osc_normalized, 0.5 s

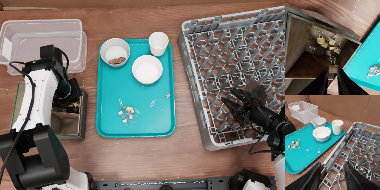R 272 -206 204, 69 60 -40, 65 -76 -1, 39. L 301 306 109, -5 -2 -100, 39 -92 0, 16. Camera 61 61 906, 30 0 -95, -3 -100 -1

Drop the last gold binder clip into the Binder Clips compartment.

[0.000, 0.000, 0.000, 0.000, 0.000, 0.000, 0.15, -0.002, 0.081, -0.066, -0.005, 0.008, -0.007, 0.75]
